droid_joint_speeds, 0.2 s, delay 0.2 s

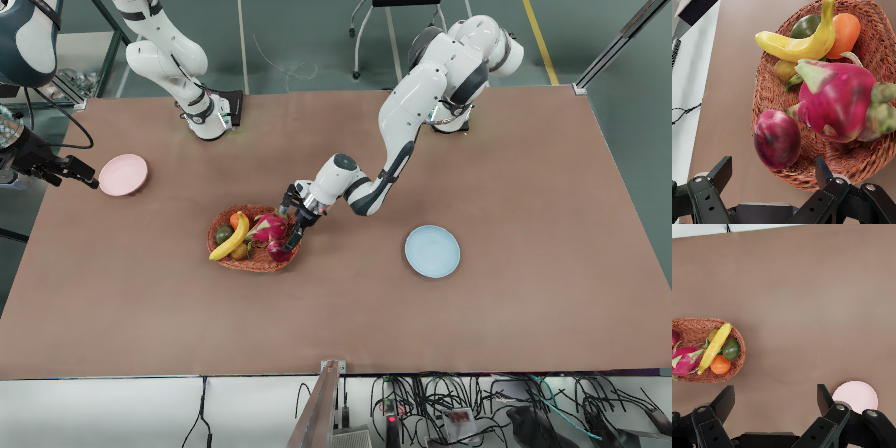R joints -3 -9 -3 -103 -2 98 1, 528 -581 461, 4 -4 -100, -9 -100 4, 85. L joints -39 51 -13 -85 14 178 50, 575 -132 130, 39 -55 -74, -86 8 -51, 85. Camera 864 45 1050, -35 -2 -94, 2 100 -3

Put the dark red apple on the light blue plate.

[0.00, 0.00, 0.00, 0.00, 0.00, 0.00, 0.00, 0.00, -0.03, 0.35, -0.04, 0.49, 0.01, -0.15, 0.04, 0.00]
